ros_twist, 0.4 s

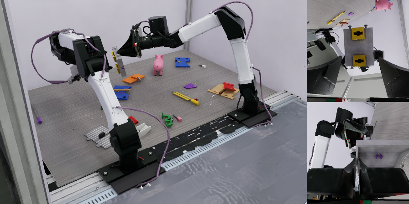R 410 92 240, 55 82 -16, 23 -33 -92, 4. L 439 143 202, -2 -87 -50, 90 -23 38, 89. Camera -726 720 745, 71 -50 -50, -58 -82 0

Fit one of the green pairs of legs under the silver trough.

right_twist: {linear: {x: 0.086, y: -0.170, z: 0.054}, angular: {x: 0.03, y: -0.10, z: -0.34}}
right_gripper: {position: 0.000}
left_twist: {linear: {x: -0.008, y: -0.003, z: -0.003}, angular: {x: 0.05, y: -0.08, z: -0.05}}
left_gripper: {position: 0.088}
